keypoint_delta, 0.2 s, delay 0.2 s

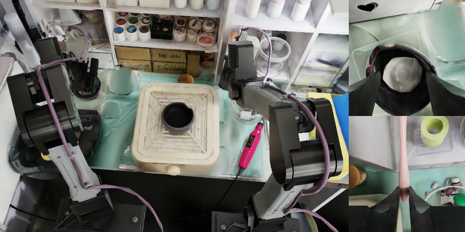R 163 763 605, 3 60 80, 98 15 -15, 13. L -277 805 629, 19 68 71, 97 -1 -26, 65. Camera 863, 0 85 53, 100 0 0

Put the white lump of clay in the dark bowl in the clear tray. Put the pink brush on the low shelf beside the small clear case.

R505519498512513489487509493 L500500500504500499496500501
